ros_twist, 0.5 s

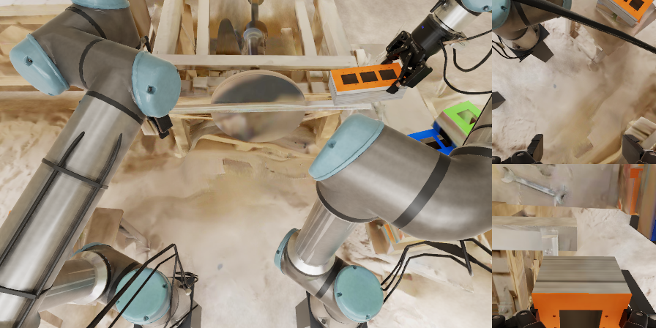R 482 -355 414, -2 40 -92, -100 -4 1, 78. L 341 231 406, 0 0 -100, 69 73 0, 87. Camera -106 14 937, 54 -1 -84, -1 -100 0

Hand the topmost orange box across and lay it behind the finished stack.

right_twist: {linear: {x: 0.025, y: -0.259, z: -0.076}, angular: {x: 0.01, y: 0.00, z: -0.18}}
right_gripper: {position: 0.060}
left_twist: {linear: {x: -0.106, y: 0.222, z: -0.126}, angular: {x: 0.00, y: -0.01, z: 0.71}}
left_gripper: {position: 0.088}
